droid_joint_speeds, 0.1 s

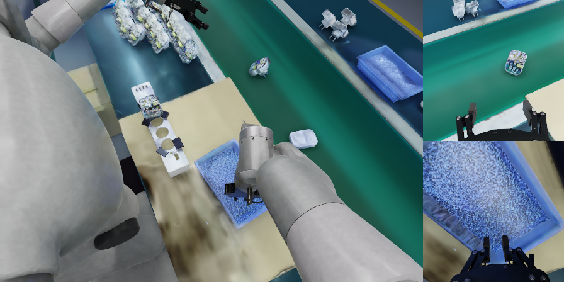R joints 97 31 -126 -110 117 52 -27, 314 -106 74, 1 0 -100, 86 -51 0, 19. L joints 8 44 -24 -96 -19 38 -48, 466 435 194, 77 -29 -57, -37 -93 -3, 71. Camera 170 -223 701, 21 42 -88, 90 -44 0

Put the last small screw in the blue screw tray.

[0.03, 0.11, -0.05, -0.36, -0.65, 0.15, 0.36, 0.74, 0.00, 0.00, 0.00, 0.00, 0.00, 0.00, 0.00, 0.00]
